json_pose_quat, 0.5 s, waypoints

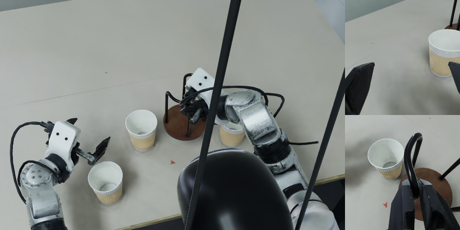R 380 -44 142, 58 55 -60, 69 -72 0, 7. L 398 163 114, 72 -65 -24, -69 -72 -11, 82. Camera -148 120 879, 57 -15 -81, -25 -97 0
{"right": {"position": [0.380, -0.044, 0.142], "rotation": [0.167, -0.829, -0.333, -0.417], "gripper": 0.007}, "left": {"position": [0.398, 0.163, 0.114], "rotation": [0.190, 0.717, -0.323, 0.588], "gripper": 0.082}}

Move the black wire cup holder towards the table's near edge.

{"right": {"position": [0.349, -0.034, 0.126], "rotation": [0.079, -0.877, -0.184, -0.437], "gripper": 0.000}}
